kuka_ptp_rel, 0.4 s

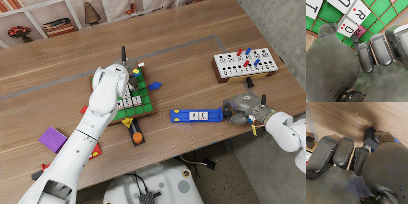R joints -107 -48 21 -126 -40 -14 23, 368 -375 21, 1 0 -100, -93 36 -1, 16, tips -58 -150 228, -57 -175 229, -30 -138 133, -6 -138 135, 8 -150 123. L joints 16 8 53 -76 62 15 -44, 608 -68 56, -9 12 -99, 99 -11 -10, 39, tips -67 141 221, -67 191 222, -35 150 122, -17 156 123, 5 158 114. Camera 173 11 783, 41 -15 -90, -35 -94 0

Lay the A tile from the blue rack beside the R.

R: GRIP(10.6)
L: PTP_REL {A1 -1.16, A2 0.16, A3 -0.55, A4 -2.34, A5 0.01, A6 0.49, A7 -3.07}
L: GRIP(41.8)
